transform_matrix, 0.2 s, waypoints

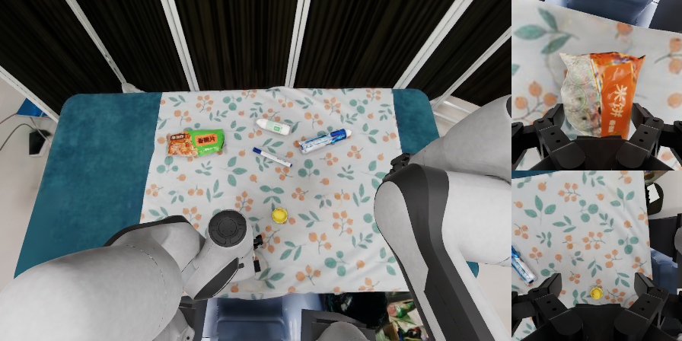R 332 -256 324, 1 2 -100, -100 4 -1, 85. L 229 60 54, -2 -1 -100, -32 95 0, 78. Camera 154 2 881, 37 4 -93, 10 -99 0
right matrix: -0.045 -0.999 0.011 0.332 -0.999 0.045 0.016 -0.256 -0.017 -0.010 -1.000 0.324; gripper: 0.085
left matrix: -0.946 -0.325 -0.018 0.229 -0.324 0.946 -0.007 0.060 0.020 -0.001 -1.000 0.054; gripper: 0.078

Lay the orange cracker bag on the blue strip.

left matrix: -0.945 -0.328 -0.016 0.228 -0.327 0.945 -0.007 0.059 0.018 -0.002 -1.000 0.057; gripper: 0.079
